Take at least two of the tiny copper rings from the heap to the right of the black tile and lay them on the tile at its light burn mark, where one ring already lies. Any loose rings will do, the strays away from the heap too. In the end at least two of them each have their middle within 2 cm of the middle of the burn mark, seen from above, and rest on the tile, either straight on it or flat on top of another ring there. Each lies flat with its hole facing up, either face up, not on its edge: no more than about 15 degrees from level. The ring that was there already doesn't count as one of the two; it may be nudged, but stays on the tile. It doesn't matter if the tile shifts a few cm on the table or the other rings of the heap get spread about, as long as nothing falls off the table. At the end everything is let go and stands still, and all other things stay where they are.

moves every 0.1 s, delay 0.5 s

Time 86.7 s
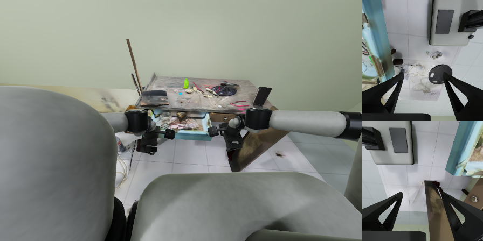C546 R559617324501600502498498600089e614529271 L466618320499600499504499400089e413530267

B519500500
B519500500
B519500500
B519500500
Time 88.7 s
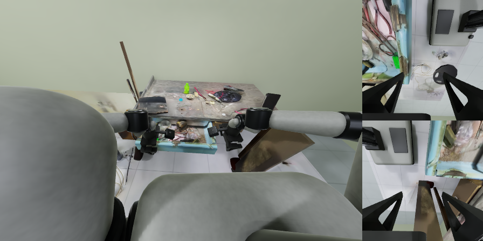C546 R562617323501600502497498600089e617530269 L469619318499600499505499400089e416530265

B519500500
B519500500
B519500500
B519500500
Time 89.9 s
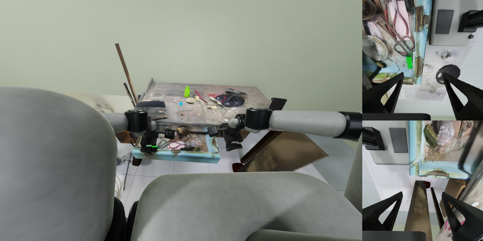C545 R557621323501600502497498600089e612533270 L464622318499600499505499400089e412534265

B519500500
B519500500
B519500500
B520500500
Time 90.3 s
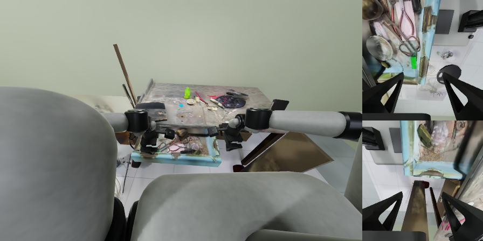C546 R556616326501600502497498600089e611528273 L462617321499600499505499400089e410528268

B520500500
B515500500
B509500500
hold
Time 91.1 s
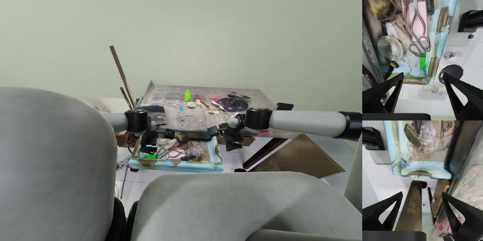C546 R562615325501600502497498600089e617527272 L469616320499600499505499400089e416528267

L521494520500500500482
L520493518501501500491
L521493518501501499483
L522494522500500500483e516502526
L528493527500501500491e521502531
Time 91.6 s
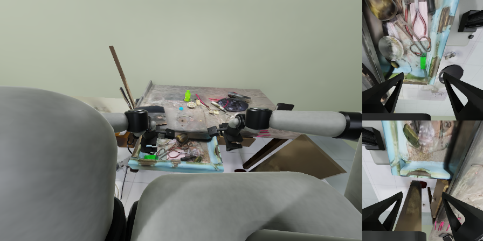C546 R562615325501600502497498600089e617527272 L469616320499600498505498400085e417528267

L522492518
L522495516500501500483
L523496520500499500483
L529493526501500499491
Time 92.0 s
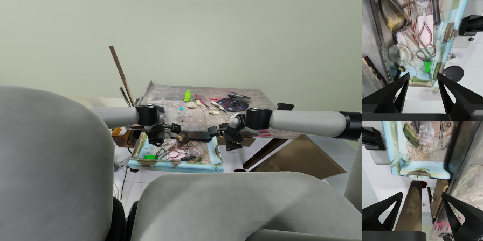C546 R562615325501600502497498600089e617527272 L478614329500600498505498400052e421532276

L522494518
L520495518500501500483
L523496522500500501483
L529494527501500500491
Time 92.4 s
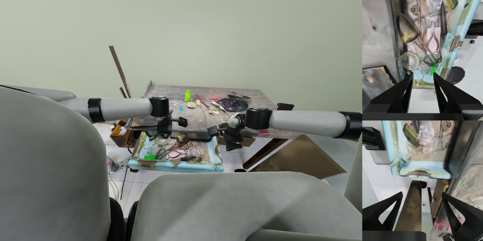C546 R562615325501600502497498600089e617527272 L485612336499600499504499400040e427533285

L523494518
L522496517
L524497521
L530496526
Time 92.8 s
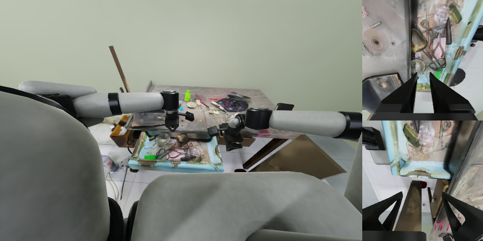C546 R562615325501600502497498600089e617527272 L494610346499600498504499400016e435535293

L524496518501502499500
L524498517
L525500520
L527499522
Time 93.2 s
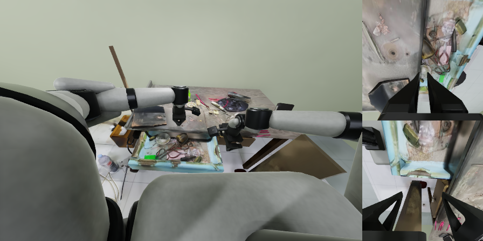C546 R562615325501600502497498600089e617527272 L502609353500600499505499400017e443536299

L526498517501503499500
L519501513
L514503510
L512504508
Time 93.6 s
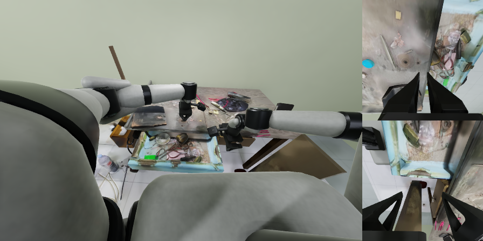C546 R562615325501600502497498600089e617527272 L511609363500600499505499400017e453537305

L511504506
L509504504
L508503503
L507503503
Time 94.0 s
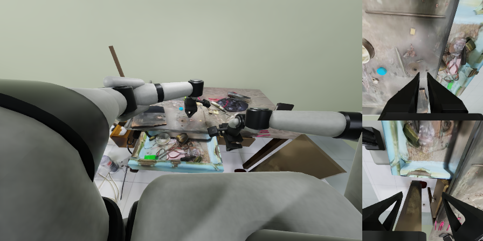C546 R562615324501600502497498600089e617527272 L517609369500600501504501400017e461538308

L506503503
L505503502
L505503502
L505502502
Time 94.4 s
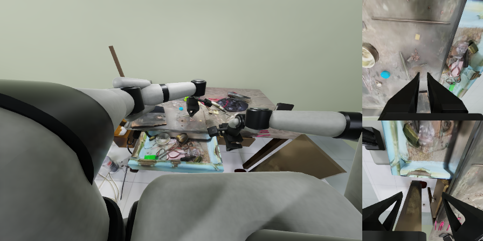C546 R562615324501600502497498600089e617527272 L520610372500600501503501400017e466539309

L504501501
L503501499
L502501499
hold
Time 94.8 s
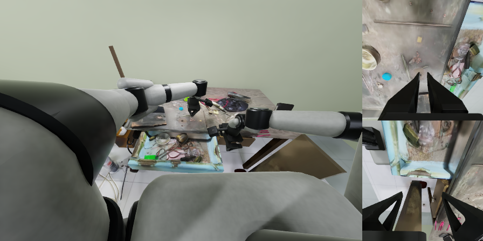C546 R562615324501600502497498600089e617527272 L522611373500600501503501400017e468540310

hold
hold
hold
hold
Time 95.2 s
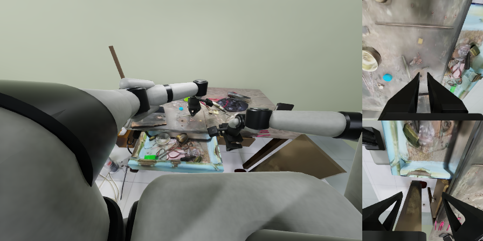C546 R562615324501600502497498600089e617527272 L523611374500600500503500400017e469540310

hold
L506508504500496500500
L512515509500491500500
L511512504500493500500
L510511503500495500500
L507511506501495500500
L507513506501495500500
L507512503500496500500
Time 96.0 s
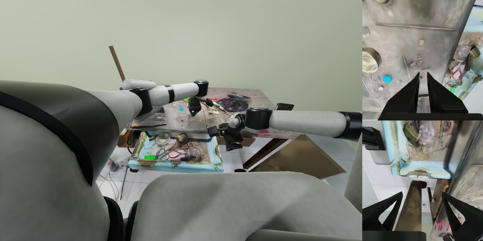C546 R562615325501600502497498600089e617527272 L524613375500600500506500400017e472541310

L506508503500496500500
L505505503501497501500
L503504502
L502504501
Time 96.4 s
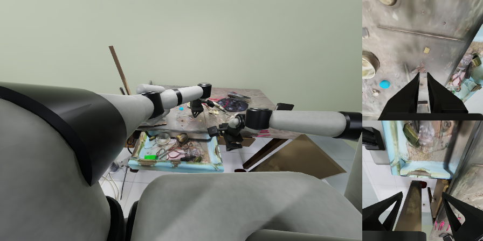C546 R562615324501600502497498600089e617527272 L528619377501600499514499401017e480545311

L499504502
L498505502
L499506502
L500505501
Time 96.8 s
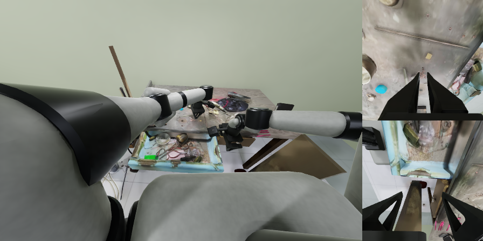C546 R562615324501600502497498600089e617527272 L530621378500600499518499402017e484546310

L500503501
hold
hold
hold
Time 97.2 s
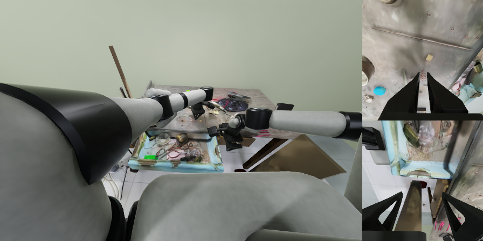C546 R562615324501600502497498600089e617527272 L530623378500600499519499402017e485547310

hold
hold
hold
hold
L500504500
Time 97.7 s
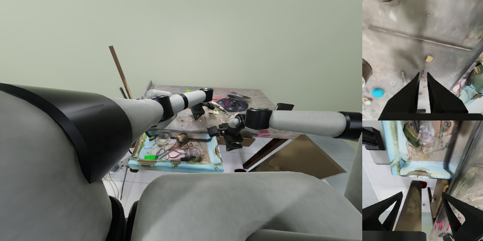C546 R562615324501600502497498600089e617527272 L530624378500600499519499402017e485548310

L499507500
L499508499
L499506499
L500503500
L500504500
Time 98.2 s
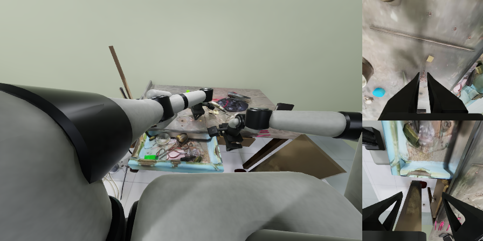C546 R562615324501600502497498600089e617527272 L530624379500600500519500402017e485548310

L500505500
L500505499
L500506499
L499507499
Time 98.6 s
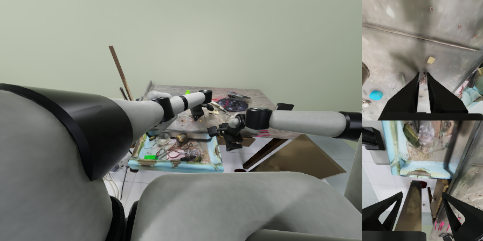C546 R562615324501600502497498600089e617527272 L529626378500600500519500402017e486549310

L499507498500500500495
L499506498500500500495
L499507498499500500495
L499506497499500500495
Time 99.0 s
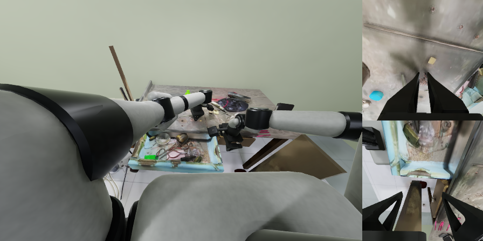C546 R562615325501600502497498600089e617527272 L529626379500600500519500402018e486549310

L498506497499500500495
L498506497500500500495
L496506497499500501495
L496504497499500501495
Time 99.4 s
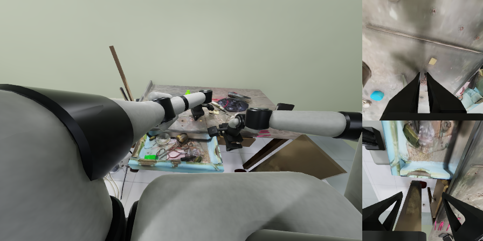C546 R562615324501600502497498600089e617527272 L530626379501600501519501402014e486549310

L496504497
L496504497
L495505498
L496505498499499500507
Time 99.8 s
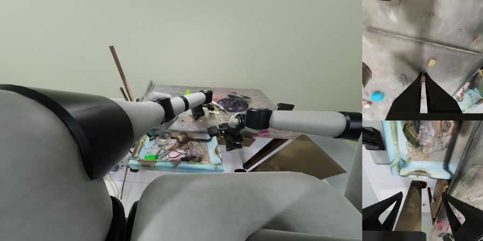C546 R562615324501600502497498600089e617527272 L531626379501600501518501402003e486549310

L496504497
L496504497
L497504498
L497504498
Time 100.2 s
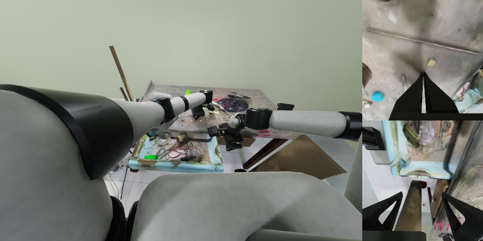C546 R562615324501600502497498600089e617527272 L531626379501600501518501402003e486550310

L497504498
L497504498
L497504498
L497504498
L497504498
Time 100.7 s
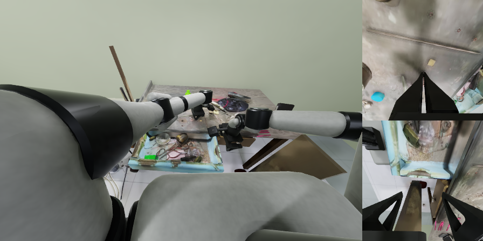C546 R562615324501600502497498600089e617527272 L531626379501600502518501402003e485549310

L497504498
L497504498
L497504498
L497497498
L497490498
L480479500
L464469503
L455471508
L456481507
L462487503
L478490502
L478489504
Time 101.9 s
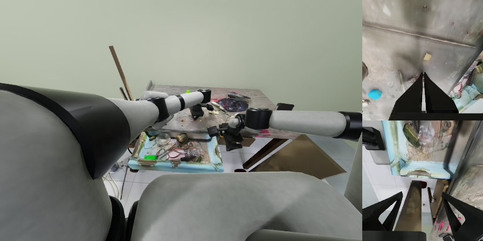C546 R562615324501600502497498600089e617527272 L527623377502600499517499401003e480548310

L475488503
L466487504
L475490505
L477491503
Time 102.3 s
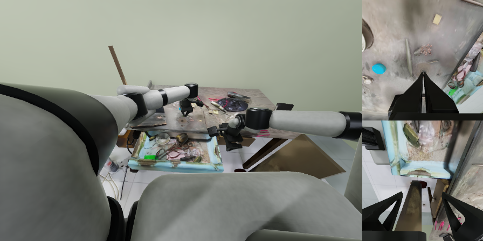C546 R562615325501600502497498600089e617527272 L510618378500600500520500402003e465544309

L476490503
L466489504
L475491504
L478491504
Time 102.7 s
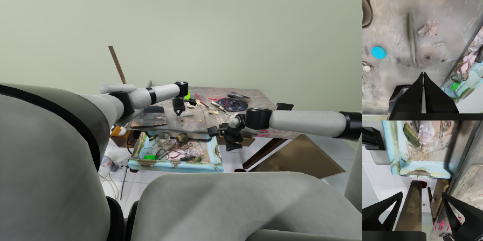C546 R562615325501600502497498600089e617527272 L496616378499600500521500402003e456542306

L476491504
L468491504
L476493503
L484494503
